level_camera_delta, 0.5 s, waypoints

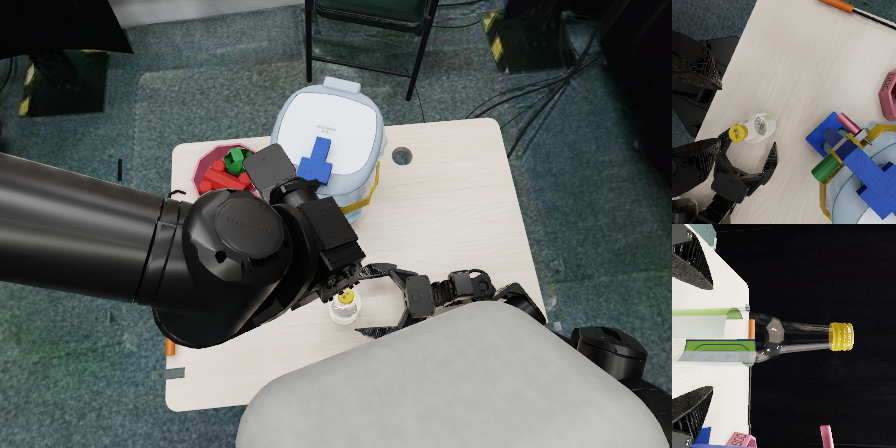R 24 840 110, -99 -1 -10, -10 0 99, 92. L -18 604 104, 1 100 0, 87 -1 49, 50. Camera 914, 0 95 31, 100 0 0

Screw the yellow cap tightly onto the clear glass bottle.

R570485510500501498499 L499499500500500501501
